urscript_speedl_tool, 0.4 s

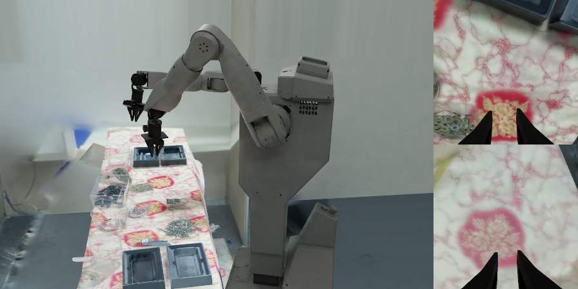R -433 739 2410, -15 97 -16, -93 -9 36, 18. L -275 765 1975, -6 99 9, 89 1 45, 23. Base. Head 22 56. Camera 866, 0 34 94, 100 0 0

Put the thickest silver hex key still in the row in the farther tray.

speedl(in_tool([0.000, 0.000, 0.000, 0.00, 0.00, 0.00]), a=5) # right
rq_move(204) # right
speedl(in_tool([-0.146, -0.027, -0.014, 0.00, 0.03, -0.26]), a=5) # left
rq_move(186) # left
set_base([0.000, 0.000, 0.000])
set_head([0.00, 0.00])
